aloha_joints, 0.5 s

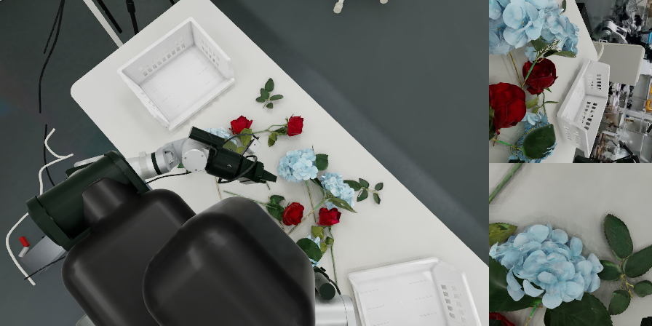R joints 4 -57 21 -140 -31 86 42, 150 -266 161, 6 -2 -100, -99 -13 -6, 84. L joints 1 28 -16 -119 72 40 57, 274 46 226, 45 -80 -39, 26 -31 92, 51. Camera 153 20 1056, 13 13 -98, 72 -69 0
[0.014, 0.497, -0.285, -2.080, 1.262, 0.694, 0.992, 0.59, 0.068, -0.991, 0.365, -2.447, -0.543, 1.501, 0.727, 0.96]

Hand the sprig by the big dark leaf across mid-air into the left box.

[0.010, 0.463, -0.320, -2.028, 1.321, 0.657, 1.077, 0.58, 0.155, -0.940, 0.395, -2.442, -0.455, 1.466, 0.797, 0.97]
